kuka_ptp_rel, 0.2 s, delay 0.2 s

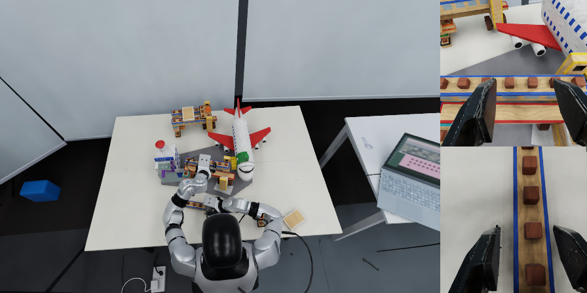R joints -57 -32 57 -9 48 49 9, 258 63 26, 19 69 -70, 96 -27 0, 51. L joints -72 32 -24 3 -87 59 55, 422 35 197, 84 -23 -50, -27 -96 0, 55. Camera -83 6 1153, 52 -3 -85, -9 -100 -2

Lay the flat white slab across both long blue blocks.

R: PTP_REL {A1 -0.39, A2 -8.06, A3 -2.21, A4 -4.65, A5 1.28, A6 -1.00, A7 4.14}
R: GRIP(52.0)
L: GRIP(55.8)
